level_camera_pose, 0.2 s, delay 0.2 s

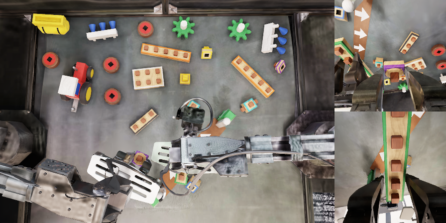R 39 708 -48, 1 99 -17, 98 -4 -20, 31. L -69 652 -34, 16 95 25, -92 5 39, 30. Camera 861, 0 99 12, 100 1 0
R510677238501599483598496480031 L483663241516595525408505539030

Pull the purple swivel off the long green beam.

R524675228502599487600497494000 L474663236517595525408506539000
